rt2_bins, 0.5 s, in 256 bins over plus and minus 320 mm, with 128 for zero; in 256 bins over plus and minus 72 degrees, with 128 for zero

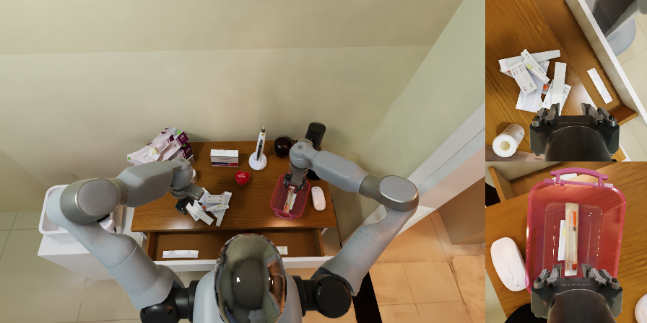R 482 -239 23, 0 0 -100, 33 94 0, 40. L 374 209 98, -1 0 -100, -85 52 1, 43. Camera -100 25 1240, 52 -3 -85, -5 -100 1

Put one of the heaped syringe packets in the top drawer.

0 128 128 126 128 128 128 155 136 124 130 128 128 119 147
